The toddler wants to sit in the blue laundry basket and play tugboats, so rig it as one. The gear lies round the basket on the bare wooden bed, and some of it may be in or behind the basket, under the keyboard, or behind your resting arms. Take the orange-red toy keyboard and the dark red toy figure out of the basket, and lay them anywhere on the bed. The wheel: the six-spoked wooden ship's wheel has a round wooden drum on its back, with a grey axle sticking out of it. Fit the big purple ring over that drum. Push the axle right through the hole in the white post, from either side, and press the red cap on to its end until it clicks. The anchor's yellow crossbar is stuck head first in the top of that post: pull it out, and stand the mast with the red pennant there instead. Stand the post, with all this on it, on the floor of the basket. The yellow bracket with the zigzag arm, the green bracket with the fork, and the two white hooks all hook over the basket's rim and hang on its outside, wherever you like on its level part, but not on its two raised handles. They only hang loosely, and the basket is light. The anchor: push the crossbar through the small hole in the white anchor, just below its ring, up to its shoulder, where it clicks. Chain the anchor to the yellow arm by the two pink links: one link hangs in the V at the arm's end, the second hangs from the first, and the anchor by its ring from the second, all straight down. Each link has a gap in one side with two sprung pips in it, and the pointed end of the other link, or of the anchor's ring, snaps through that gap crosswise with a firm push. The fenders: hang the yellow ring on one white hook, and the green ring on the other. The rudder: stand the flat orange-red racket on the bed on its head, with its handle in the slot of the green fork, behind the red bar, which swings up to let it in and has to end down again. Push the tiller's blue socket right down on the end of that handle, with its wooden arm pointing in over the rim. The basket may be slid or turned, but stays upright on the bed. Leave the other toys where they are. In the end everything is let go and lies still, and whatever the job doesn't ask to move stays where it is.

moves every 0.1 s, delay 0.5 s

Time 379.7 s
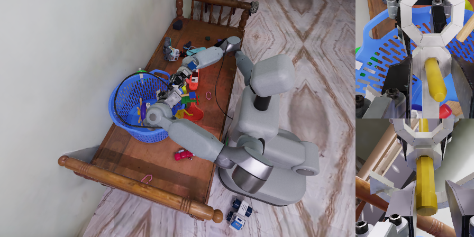C559 R488685401459481411431442544024e595703516 L489682397509557581570555454027e558641285

L498499499
L498499499
L498500500
hold
hold
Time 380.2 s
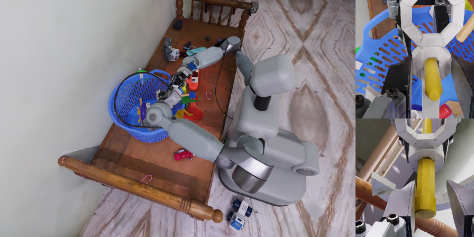C559 R488685401460480411431442544024e596703516 L489682397509557581570555454027e558641285

R506502514501500501500
R511505527
R509505529
R505499527507504503500
R503493530513507507500
R501485530515509509505
R500485526515509509505
R500484524515508509500
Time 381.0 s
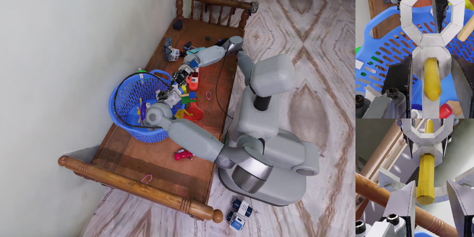C559 R491686409460481410431441543024e602703518 L489682397508557582570555454027e558641285

R499485524515508509500
R499484525515508509500
R500484526515508509500
R502485525513508509500
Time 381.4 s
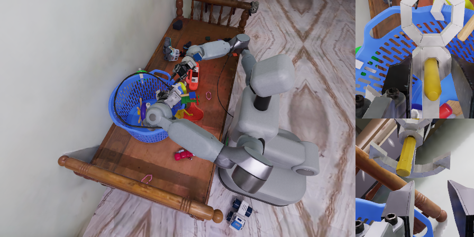C559 R492683420451494413443426537028e611700520 L489682397508557582570555454027e558641285

R503487522511507508500
R504490516509505507500
R504492512507503506500
R504494510505502504500
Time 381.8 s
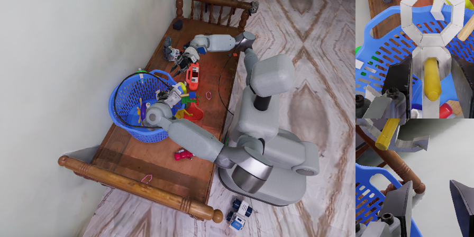C559 R491678430442506419457413524029e618697520 L489682397508557582570555454027e558641285

R503495509504502503500
R503495508504502504500
R503496507504502503500
R503496506503502503500
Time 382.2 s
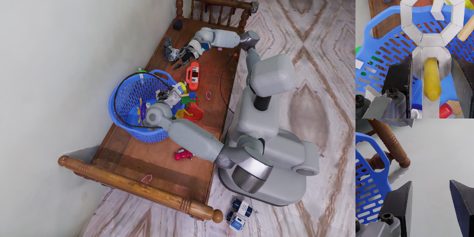C559 R492674438435510425468407515029e623697520 L489682397508557582570555454027e558641285

R502496506503502503500
R502496505503501502500
R502497503
R500498502
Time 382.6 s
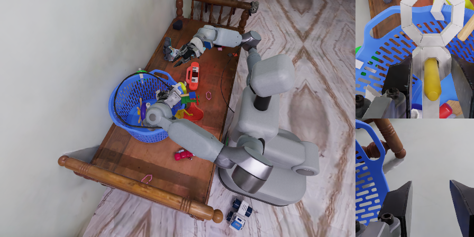C559 R494673441432512427472405511029e626697520 L489682397508557582570555454027e558641285

R499499502
hold
R507495512505502506500
R515490522511504512500
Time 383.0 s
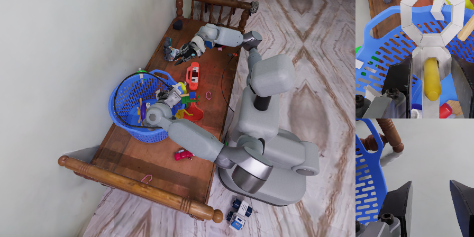C559 R494672443431512429475404508029e627697520 L489682397508557582570555454027e558641285

R520488515511502515500
R521491501511498516500
R520498484510495515500
R519501473509493514500
R518505466508491512500
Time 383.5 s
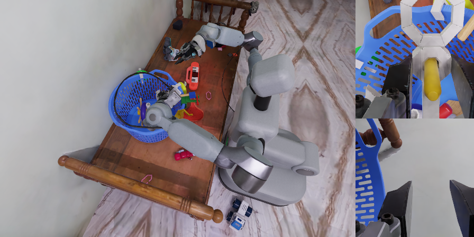C559 R497670448428512432483401501029e631698520 L489682397508557582570555454027e558641285

R515505466506490510500
R511506471505492507500
R512507470505492507500
R514507468506491508500
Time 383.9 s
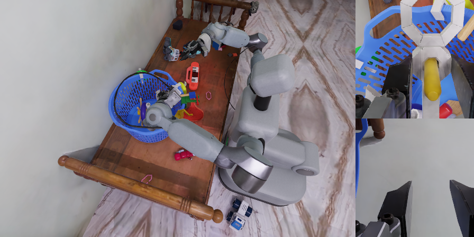C559 R505668443430505429507401486029e637700519 L489682397508557582570555454027e558641285

R513508470505491507500
R514508471505491507500
R516509469507490507500
R516507472506491506500
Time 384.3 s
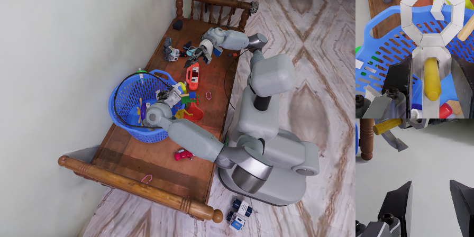C559 R510669431439502421522405480029e636700520 L489682397508557582570555454027e558641285

R516508473506491506500
R517510471507490507500
R516509473506491506500
R517509474506491505500
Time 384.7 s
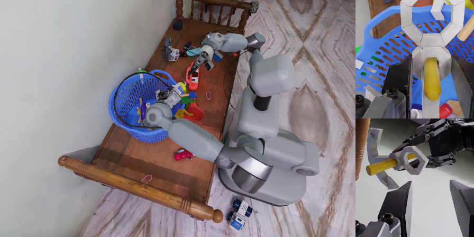C559 R516673418450504414535410476029e632700520 L489682397508557582570555454027e558641285

R519510472507490506500
R517509474506491506500
R517510476507491506500
R520513474508489506500
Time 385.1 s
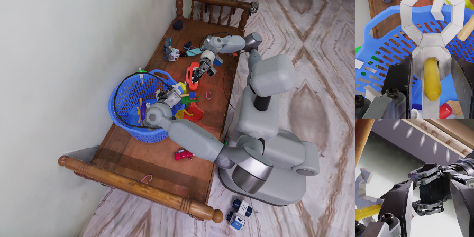C559 R523676407461507408547416473029e627699520 L489682397508557582570555454027e558641285

R517510479507491505500e486489498
R516514481507491505500e490482497
R519519480510489507500
R515515485508492504500
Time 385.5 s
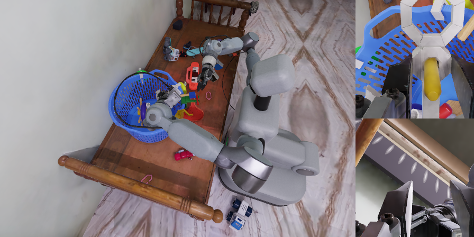C559 R531681396474515405559424472029e620697520 L489682397508557582570555454027e558641285

R514516489508493504500
R518524488510490506500
R514518491508492504500
R513519494508493504500
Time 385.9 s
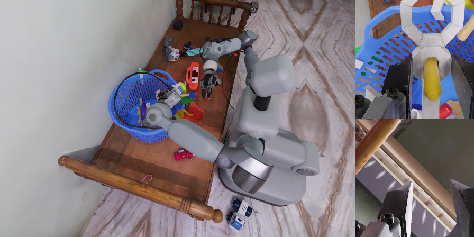C559 R539687387486524404569433474029e615690519 L489682397508557582570555454027e558641285

R516526495511491506500
R513519496508493504500e498478492
R511520499508493503500
R513529502511491505500
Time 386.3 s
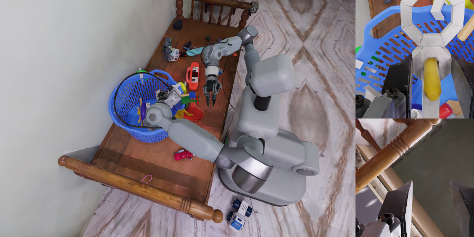C559 R545694384495533406575439475029e613682517 L489682397508557582570555454027e558641285

R511522501508493504500
R511522503508494503500e501483493
R513529506511493504500e501479491
R512526506510494504500
